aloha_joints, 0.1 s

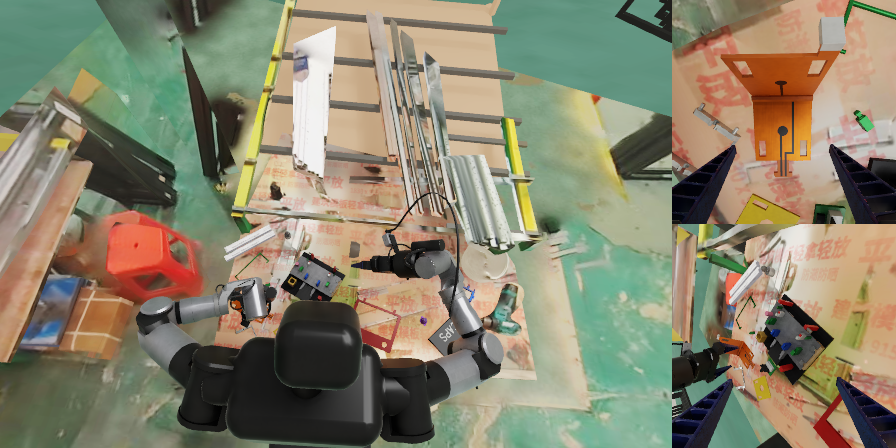R joints -28 -57 16 -103 -95 69 -73, 386 -144 226, 22 70 -68, 20 -71 -67, 102. L joints -38 60 -64 -122 42 88 -51, 253 253 62, 10 24 -97, 93 -37 0, 94. Camera 10 -49 1379, 42 1 -91, 5 -100 1
[-0.669, 1.043, -1.112, -2.135, 0.731, 1.533, -0.895, 0.91, -0.485, -0.994, 0.273, -1.792, -1.664, 1.202, -1.282, 0.99]

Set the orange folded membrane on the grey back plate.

[-0.657, 1.029, -1.126, -2.094, 0.710, 1.502, -0.882, 0.91, -0.485, -0.994, 0.273, -1.792, -1.664, 1.202, -1.282, 1.00]
